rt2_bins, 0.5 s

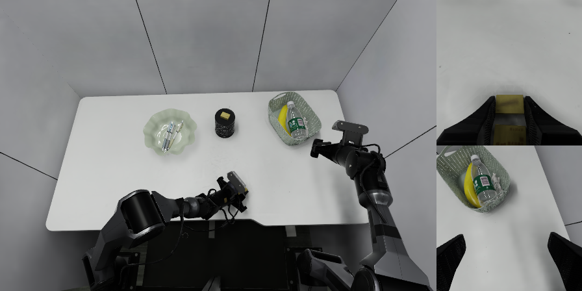R 320 -382 221, 55 -13 -82, -24 -97 0, 100. L 256 -113 13, 43 -60 -68, -81 -58 1, 32. Camera 17 -36 899, 43 1 -90, -2 -100 -2

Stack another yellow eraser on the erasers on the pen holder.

0 128 128 128 128 128 128 0 165 136 187 114 135 142 185
